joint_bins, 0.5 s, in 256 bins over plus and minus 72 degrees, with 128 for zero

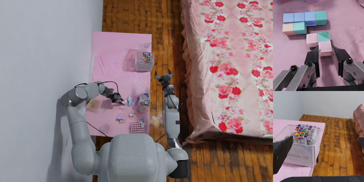R joints -57 80 32 95 8 -23 -10, 665 -219 261, 96 13 -25, 14 -99 0, 100. L joints -20 -69 121 -59 -64 -28 38, 455 100 22, -15 -55 -82, -96 27 0, 19. Camera 56 -6 1448, 34 -1 -94, 1 -100 2

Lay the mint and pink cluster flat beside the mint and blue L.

128 128 128 128 128 128 128 255 129 126 127 128 128 129 127 41
